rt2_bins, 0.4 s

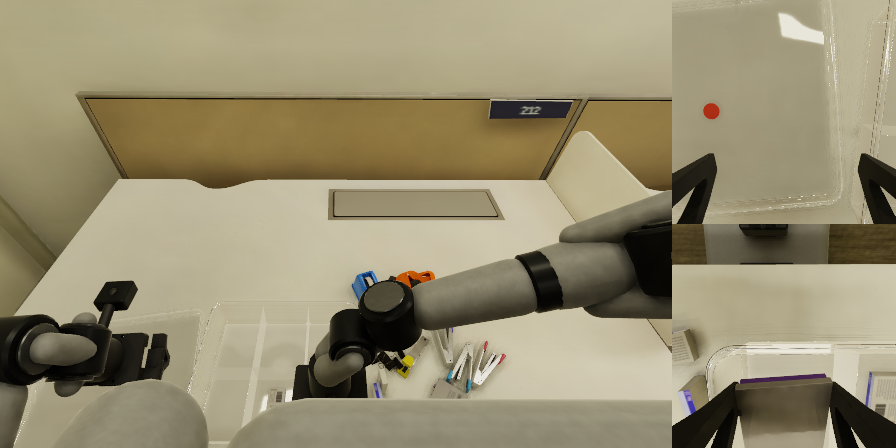R 214 68 81, -23 -1 -97, 0 100 -1, 56. L 287 383 118, 35 4 -94, 7 -100 -1, 89. Base. Camera 65 60 653, 71 0 -70, 0 -100 0

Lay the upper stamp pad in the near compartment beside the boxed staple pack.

0 129 128 112 129 124 129 126 128 128 128 128 128 128 2 128 128 128
